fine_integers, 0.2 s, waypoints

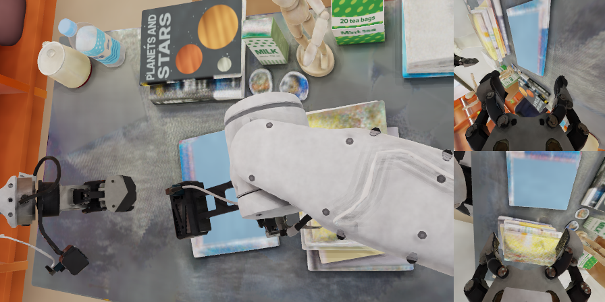R 322 -19 172, -10 34 -94, 96 28 0, 120. L 305 241 140, 10 -68 -73, -10 72 -68, 99. Camera 300 -203 754, 13 38 -91, 6 -92 -38
32214,-1895,17201,-16977,-22718,-3125,12020,30502,24116,14050,-2005,28631,-11295,9912

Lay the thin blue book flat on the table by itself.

32219,-1906,17201,-16977,-22728,-3122,12020,30427,24430,14155,-2028,28685,-11195,10013
